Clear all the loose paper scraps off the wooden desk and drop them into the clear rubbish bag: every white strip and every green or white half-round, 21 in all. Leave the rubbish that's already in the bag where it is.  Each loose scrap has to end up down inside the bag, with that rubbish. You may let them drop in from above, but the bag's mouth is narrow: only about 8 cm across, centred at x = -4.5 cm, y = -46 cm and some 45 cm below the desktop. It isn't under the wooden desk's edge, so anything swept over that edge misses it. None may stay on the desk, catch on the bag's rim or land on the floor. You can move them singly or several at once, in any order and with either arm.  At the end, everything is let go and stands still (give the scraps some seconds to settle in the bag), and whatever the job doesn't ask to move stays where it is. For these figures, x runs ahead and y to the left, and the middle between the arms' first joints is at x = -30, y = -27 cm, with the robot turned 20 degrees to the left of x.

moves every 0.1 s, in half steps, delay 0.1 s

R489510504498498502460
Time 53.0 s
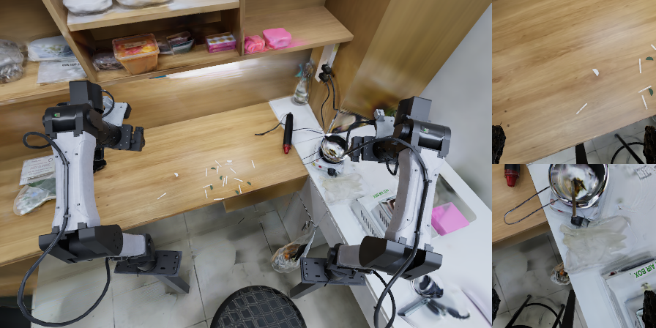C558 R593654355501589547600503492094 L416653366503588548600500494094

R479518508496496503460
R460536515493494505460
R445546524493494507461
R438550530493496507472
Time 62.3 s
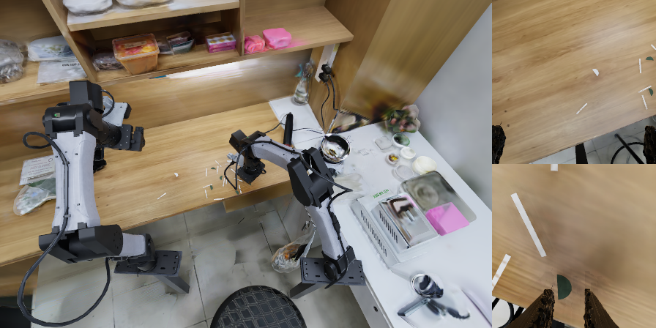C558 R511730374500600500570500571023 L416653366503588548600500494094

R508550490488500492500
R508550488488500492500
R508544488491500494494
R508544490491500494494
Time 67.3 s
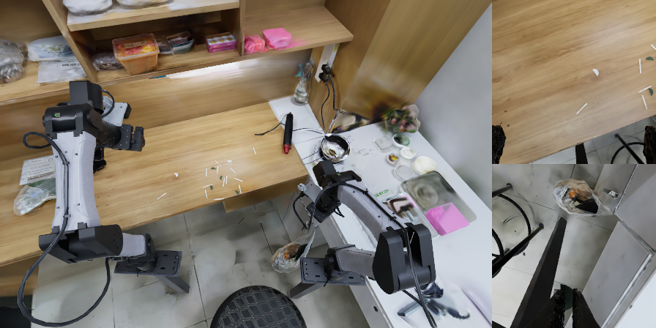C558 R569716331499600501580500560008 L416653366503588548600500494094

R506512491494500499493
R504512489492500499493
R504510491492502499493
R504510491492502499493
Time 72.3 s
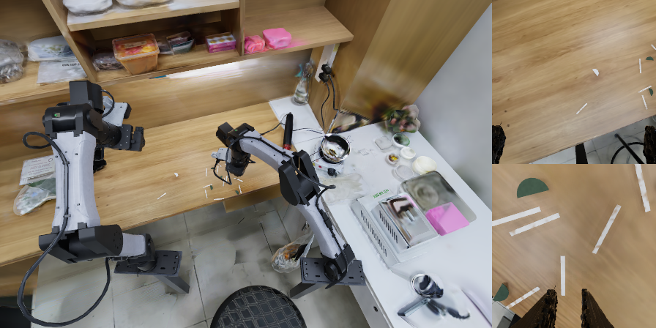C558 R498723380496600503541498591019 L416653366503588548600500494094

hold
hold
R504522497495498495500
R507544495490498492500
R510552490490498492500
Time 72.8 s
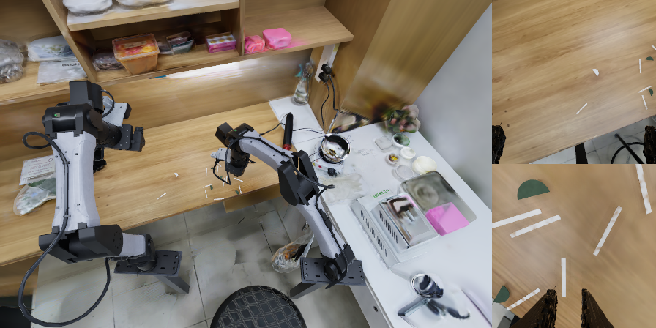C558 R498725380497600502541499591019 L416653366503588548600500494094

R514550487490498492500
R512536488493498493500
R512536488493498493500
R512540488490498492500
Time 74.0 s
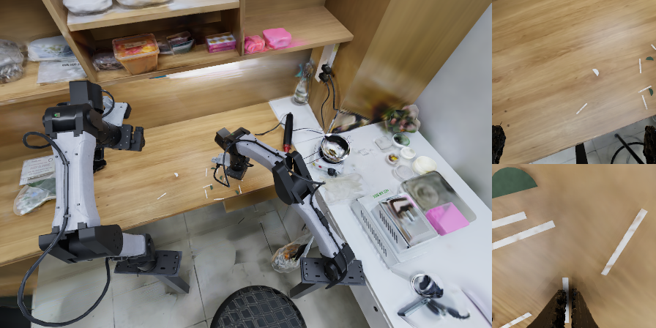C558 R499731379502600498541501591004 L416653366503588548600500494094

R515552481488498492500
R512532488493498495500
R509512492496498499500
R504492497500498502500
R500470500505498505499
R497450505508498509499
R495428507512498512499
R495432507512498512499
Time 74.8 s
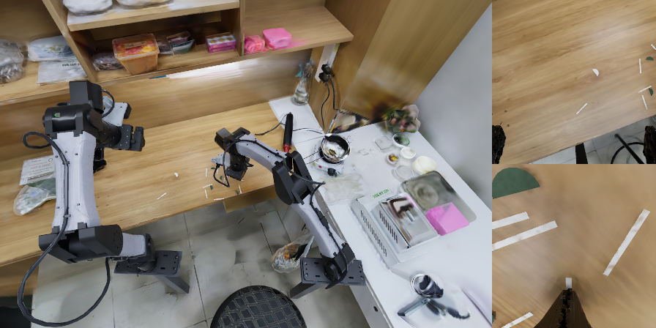C558 R498731379501600498541501591002 L416653366503588548600500494094

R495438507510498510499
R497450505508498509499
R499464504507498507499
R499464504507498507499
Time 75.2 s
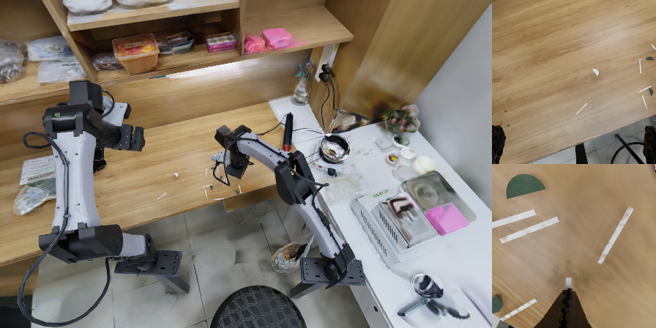C558 R498728380500600501541500591002 L416653366503588548600500494094

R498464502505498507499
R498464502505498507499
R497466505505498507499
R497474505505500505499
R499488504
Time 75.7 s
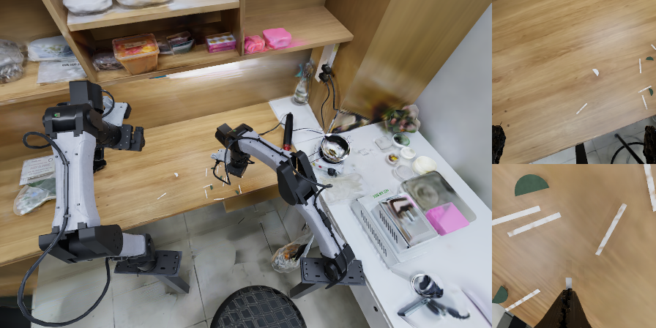C558 R498723380497600503541498591002 L416653366503588548600500494094

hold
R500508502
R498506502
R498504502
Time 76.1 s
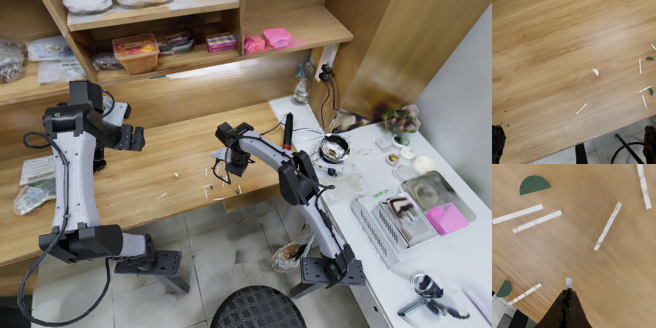C558 R498723380497600503541498591002 L416653366503588548600500494094

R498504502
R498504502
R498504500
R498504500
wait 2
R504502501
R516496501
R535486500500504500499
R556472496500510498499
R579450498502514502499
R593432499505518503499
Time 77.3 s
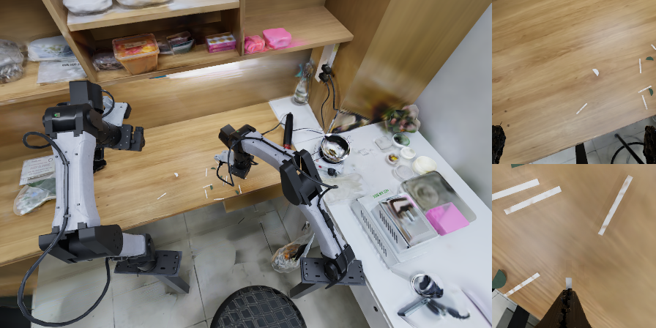C558 R505723378500600500543500590002 L416653366503588548600500494094

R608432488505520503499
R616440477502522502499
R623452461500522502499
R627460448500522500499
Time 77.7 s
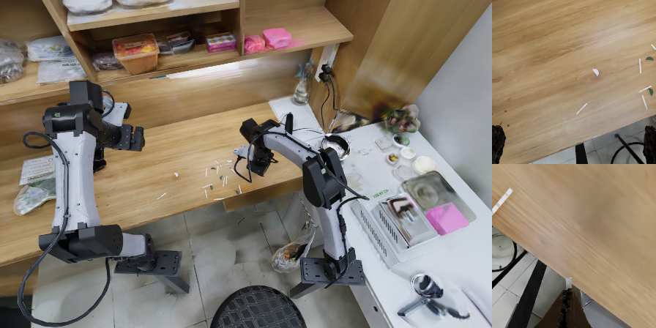C558 R524714374500600501554500584002 L416653366503588548600500494094

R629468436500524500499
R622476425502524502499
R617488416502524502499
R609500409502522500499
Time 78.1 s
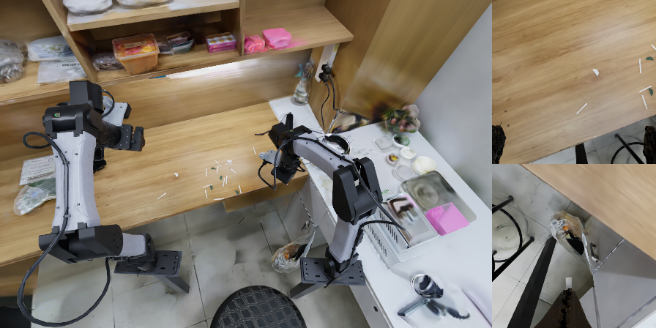C558 R546710360501600499565500576002 L416653366503588548600500494094

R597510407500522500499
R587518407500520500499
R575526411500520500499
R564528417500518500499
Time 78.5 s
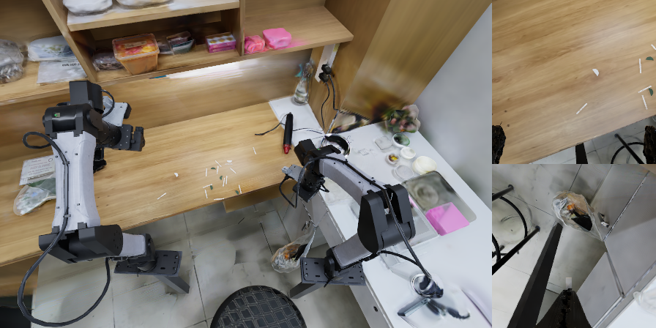C558 R561712343501600498574501567002 L416653366503588548600500494094

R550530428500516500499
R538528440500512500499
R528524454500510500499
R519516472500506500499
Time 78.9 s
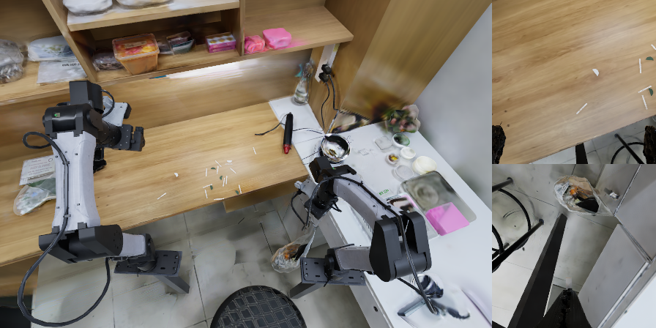C558 R569717332501600498579501561002 L416653366503588548600500494094

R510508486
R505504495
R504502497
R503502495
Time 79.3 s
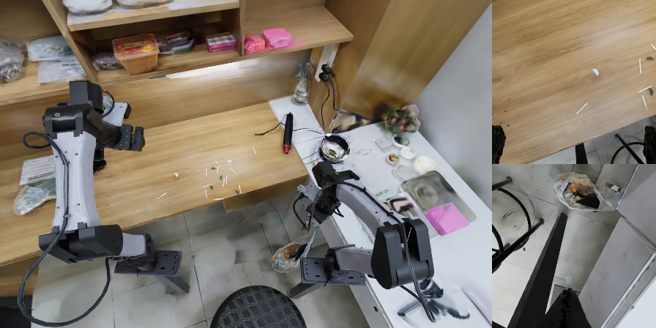C558 R569718331501600498580500560002 L416653366503588548600500494094

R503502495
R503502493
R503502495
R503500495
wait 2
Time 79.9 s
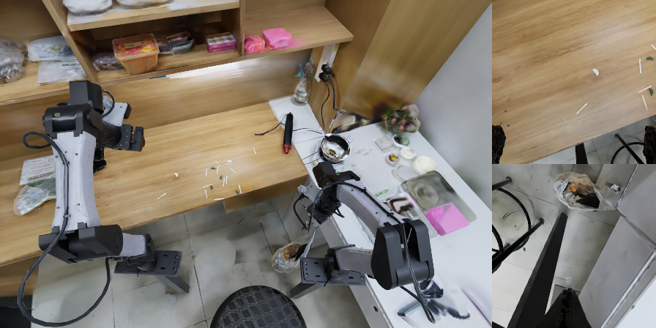C558 R570718331501600499580500560002 L416653366503588548600500494094

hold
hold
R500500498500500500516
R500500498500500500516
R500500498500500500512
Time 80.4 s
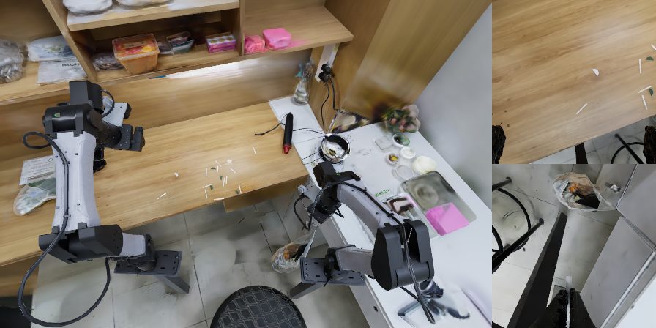C558 R570718331501600499580500560016 L416653366503588548600500494094

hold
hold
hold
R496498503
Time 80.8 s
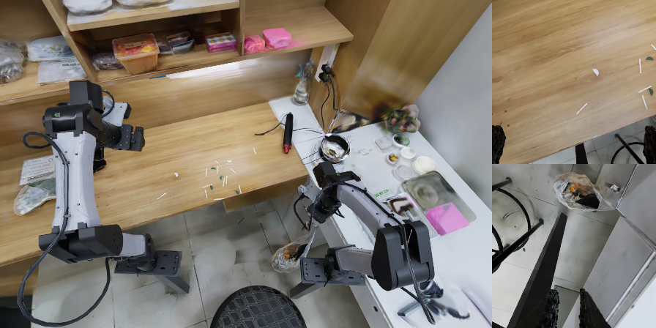C558 R570718331501600499580500560017 L416653366503588548600500494094

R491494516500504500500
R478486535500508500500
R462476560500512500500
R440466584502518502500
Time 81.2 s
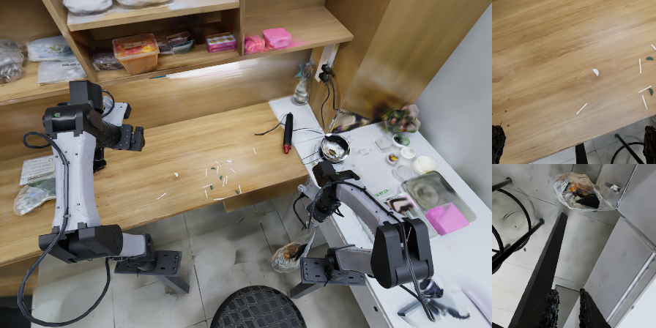C558 R568717334501600498581500559017 L416653366503588548600500494094

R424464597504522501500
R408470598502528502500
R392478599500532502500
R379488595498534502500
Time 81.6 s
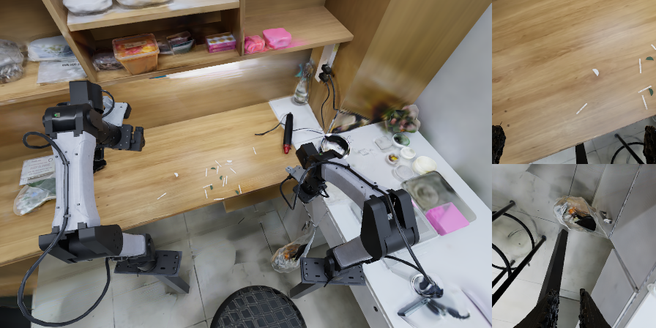C558 R554712351500600502584499554017 L416653366503588548600500494094

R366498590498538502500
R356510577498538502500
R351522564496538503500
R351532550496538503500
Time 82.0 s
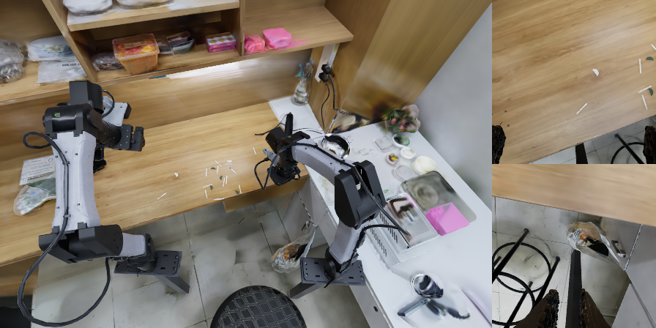C558 R531713366498600504590500543017 L416653366503588548600500494094

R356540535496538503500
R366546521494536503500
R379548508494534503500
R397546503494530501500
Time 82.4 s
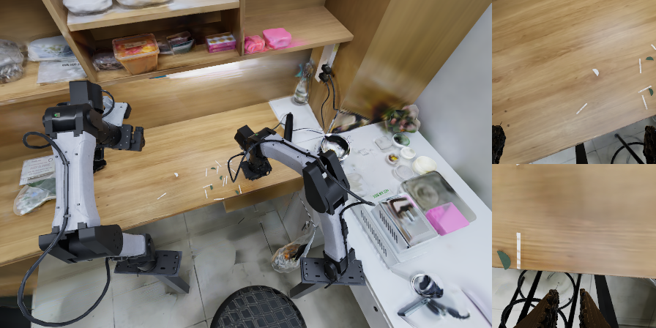C558 R509718372496600506595502531017 L416653366503588548600500494094

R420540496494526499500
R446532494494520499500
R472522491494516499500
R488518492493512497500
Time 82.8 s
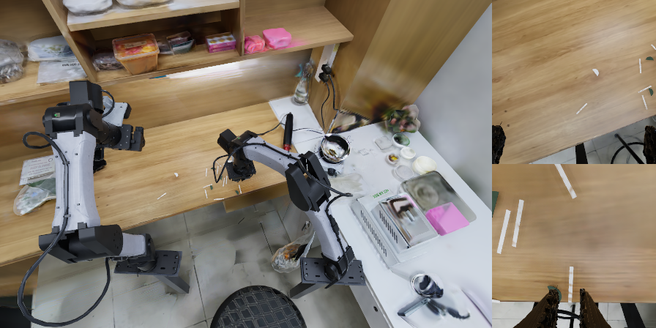C558 R499722372495600506597504524017 L416653366503588548600500494094

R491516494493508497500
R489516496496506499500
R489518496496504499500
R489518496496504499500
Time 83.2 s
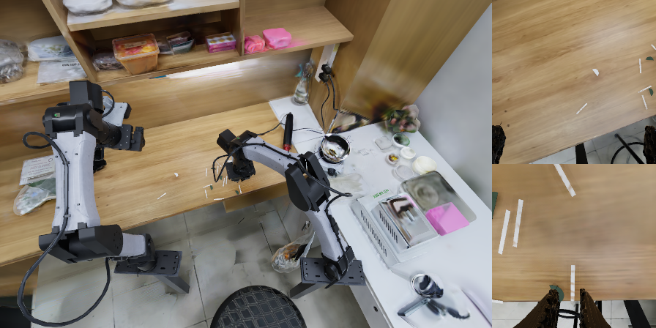C558 R499722372495600505598504521017 L416653366503588548600500494094

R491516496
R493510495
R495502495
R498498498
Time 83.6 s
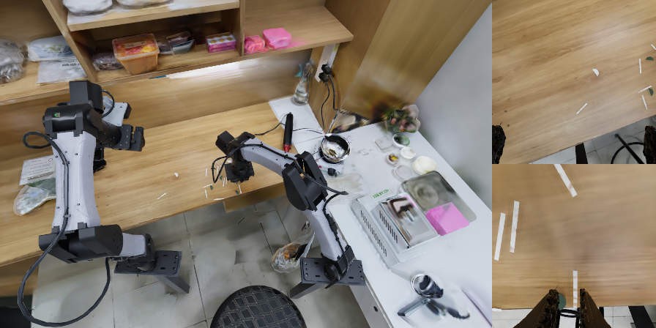C558 R499724371496600504598503520017 L416653366503588548600500494094

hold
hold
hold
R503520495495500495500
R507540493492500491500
